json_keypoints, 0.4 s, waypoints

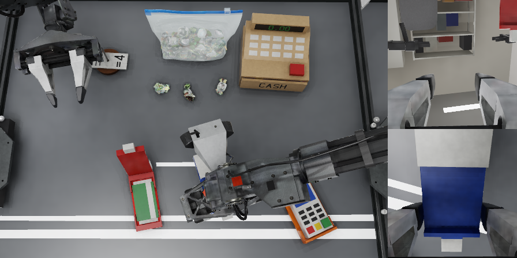R -78 -61 75, 0 0 -100, 32 -95 0, 54. L 95 223 163, -97 -18 -16, 19 -98 0, 39. Camera -158 -16 826, 28 1 -96, 0 -100 -1
{"right": {"points": [-77.8, -61.9, 195.3, -90.3, -26.3, 75.4, -66.2, -96.5, 75.1]}, "left": {"points": [211.0, 245.0, 183.0, 100.3, 193.7, 163.3, 89.1, 252.0, 163.5]}}

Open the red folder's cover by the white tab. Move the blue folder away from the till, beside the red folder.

{"right": {"points": [-116.7, -32.9, 181.1, -119.1, -14.6, 61.3, -115.1, -48.2, 60.9]}, "left": {"points": [217.6, 268.7, 149.3, 107.2, 216.4, 129.5, 95.4, 275.6, 131.3]}}
